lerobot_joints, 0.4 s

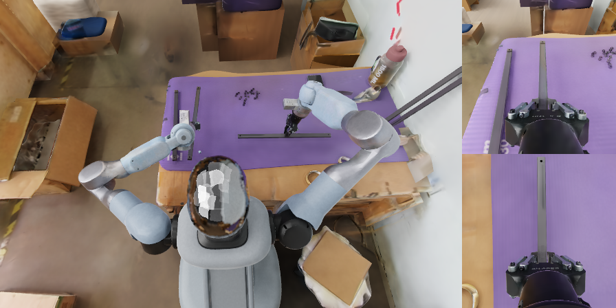R joints -103 -50 50 86 57 -9 -59, 497 -309 70, 0 17 -99, 100 -3 -1, 21. L joints -8 -42 42 -113 -119 27 -72, 587 147 75, 70 -3 -71, -6 -100 -2, 21. Camera -147 -27 1111, 46 -1 -89, -4 -100 -1
{"right_j1.pos": -103.3, "right_j2.pos": -49.8, "right_j3.pos": 49.6, "right_j4.pos": 85.5, "right_j5.pos": 57.3, "right_j6.pos": -8.8, "right_j7.pos": -59.0, "right_grip.pos": 20, "left_j1.pos": -8.5, "left_j2.pos": -41.6, "left_j3.pos": 42.1, "left_j4.pos": -113.5, "left_j5.pos": -118.5, "left_j6.pos": 26.5, "left_j7.pos": -71.9, "left_grip.pos": 20}

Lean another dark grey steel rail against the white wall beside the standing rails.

{"right_j1.pos": -99.4, "right_j2.pos": -50.0, "right_j3.pos": 47.0, "right_j4.pos": 83.8, "right_j5.pos": 54.2, "right_j6.pos": -8.2, "right_j7.pos": -63.4, "right_grip.pos": 0, "left_j1.pos": -8.5, "left_j2.pos": -41.6, "left_j3.pos": 42.1, "left_j4.pos": -113.5, "left_j5.pos": -118.5, "left_j6.pos": 26.5, "left_j7.pos": -71.9, "left_grip.pos": 0}
